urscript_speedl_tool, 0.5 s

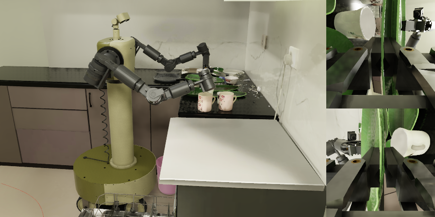R 278 454 1730, 21 37 90, -5 93 -37, 6. L 282 468 1863, -13 32 -94, -10 -95 -30, 3. Camera 1431, 0 34 94, 100 0 0

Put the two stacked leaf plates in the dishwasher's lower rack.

speedl(in_tool([0.002, 0.004, -0.001, -0.01, 0.01, 0.00]), a=5) # right
rq_move(255) # right
speedl(in_tool([-0.002, -0.011, 0.002, 0.00, -0.01, -0.02]), a=5) # left
rq_move(197) # left
